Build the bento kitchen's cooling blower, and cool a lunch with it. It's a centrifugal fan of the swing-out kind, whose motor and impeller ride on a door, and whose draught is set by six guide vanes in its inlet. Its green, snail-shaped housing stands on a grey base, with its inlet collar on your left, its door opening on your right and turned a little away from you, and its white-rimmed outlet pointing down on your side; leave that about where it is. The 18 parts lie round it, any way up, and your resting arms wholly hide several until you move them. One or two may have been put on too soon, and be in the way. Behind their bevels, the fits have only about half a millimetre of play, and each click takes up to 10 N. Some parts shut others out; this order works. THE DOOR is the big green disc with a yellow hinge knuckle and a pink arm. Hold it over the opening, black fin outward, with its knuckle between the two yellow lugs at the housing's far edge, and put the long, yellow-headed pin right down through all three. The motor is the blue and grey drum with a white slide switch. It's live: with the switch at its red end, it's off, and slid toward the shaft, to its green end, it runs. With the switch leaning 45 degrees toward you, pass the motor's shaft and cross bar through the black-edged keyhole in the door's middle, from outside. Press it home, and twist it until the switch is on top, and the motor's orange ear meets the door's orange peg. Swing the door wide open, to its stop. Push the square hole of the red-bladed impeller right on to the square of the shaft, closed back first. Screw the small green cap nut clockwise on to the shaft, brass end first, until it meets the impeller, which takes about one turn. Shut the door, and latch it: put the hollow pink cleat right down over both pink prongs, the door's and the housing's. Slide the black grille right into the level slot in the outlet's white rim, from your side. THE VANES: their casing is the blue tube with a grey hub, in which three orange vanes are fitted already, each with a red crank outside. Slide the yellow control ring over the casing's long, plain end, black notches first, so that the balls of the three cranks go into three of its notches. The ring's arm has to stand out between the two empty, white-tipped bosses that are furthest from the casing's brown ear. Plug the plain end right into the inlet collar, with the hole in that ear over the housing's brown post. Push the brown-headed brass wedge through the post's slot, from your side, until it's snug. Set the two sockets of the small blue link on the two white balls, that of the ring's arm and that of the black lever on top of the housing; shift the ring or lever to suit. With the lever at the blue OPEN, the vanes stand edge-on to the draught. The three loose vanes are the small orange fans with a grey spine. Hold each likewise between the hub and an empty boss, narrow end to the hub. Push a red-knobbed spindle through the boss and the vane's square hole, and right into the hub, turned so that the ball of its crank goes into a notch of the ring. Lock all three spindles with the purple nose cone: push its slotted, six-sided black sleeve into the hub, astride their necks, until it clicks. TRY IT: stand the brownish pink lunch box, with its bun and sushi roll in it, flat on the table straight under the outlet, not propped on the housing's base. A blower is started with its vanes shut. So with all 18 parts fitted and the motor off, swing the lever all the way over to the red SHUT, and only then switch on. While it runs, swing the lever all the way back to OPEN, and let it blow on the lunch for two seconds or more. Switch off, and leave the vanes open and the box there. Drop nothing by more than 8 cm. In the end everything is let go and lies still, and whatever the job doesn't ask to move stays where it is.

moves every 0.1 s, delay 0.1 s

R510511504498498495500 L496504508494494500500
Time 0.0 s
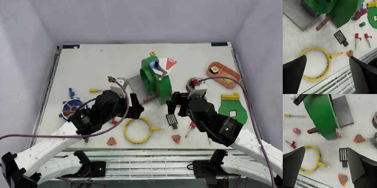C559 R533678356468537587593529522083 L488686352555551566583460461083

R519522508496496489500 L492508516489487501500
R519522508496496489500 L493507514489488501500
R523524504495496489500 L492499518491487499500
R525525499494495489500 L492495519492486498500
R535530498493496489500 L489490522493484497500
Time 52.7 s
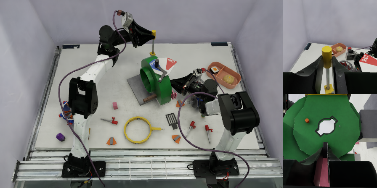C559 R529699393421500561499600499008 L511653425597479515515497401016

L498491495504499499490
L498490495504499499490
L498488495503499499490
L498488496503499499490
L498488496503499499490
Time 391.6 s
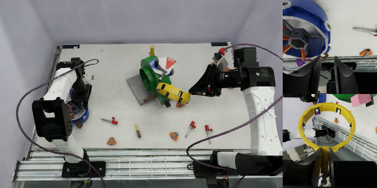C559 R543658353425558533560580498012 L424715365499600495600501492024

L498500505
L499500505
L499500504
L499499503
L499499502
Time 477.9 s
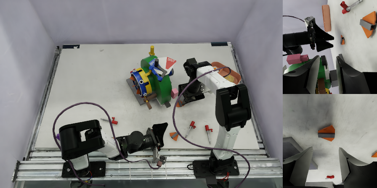C559 R550729381499600500522500403051 L525716338591521536481598492032

R499517504
R499522503
R500523499
R501524496
R501524496
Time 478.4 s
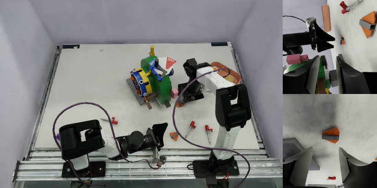C559 R549730383498600504522504403051 L525716338591521536480598492032

R501526495497500499500
R501526494496500499500
R502527493495500499500
R502527491495500499500
R502524491495500499500
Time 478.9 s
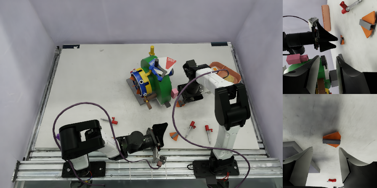C559 R549733383498600504522504403051 L525716338591521536480598492032

R502521491496500499500
R501518492496500499500
R501517492496500499500
R501517492496500499500
R502517492496500499500
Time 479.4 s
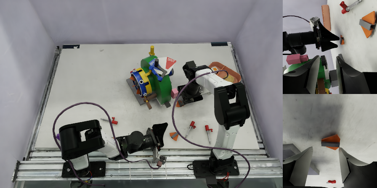C559 R549735383498600504522504403051 L525716338591521536480598492032

R501515493496500499500
R501510496
R500503499
hold
hold
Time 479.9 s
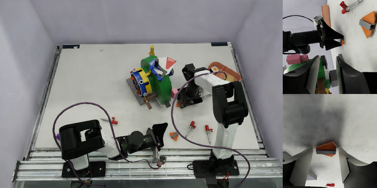C559 R550739381499600500522500403051 L525716338591521536480598492032

hold
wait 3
R500499500500500500460
R500498500500500500460
R500499500500500500460
R500499500500500500464
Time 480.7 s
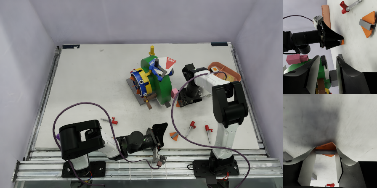C559 R550739381499600500522500403037 L525716338591521536480598492032

R500499500500500500465
R500499500500500500464
R500499499
R500499498
R500493497
R500488497499500500490
R500482498
R499477501501500500490
R499477505
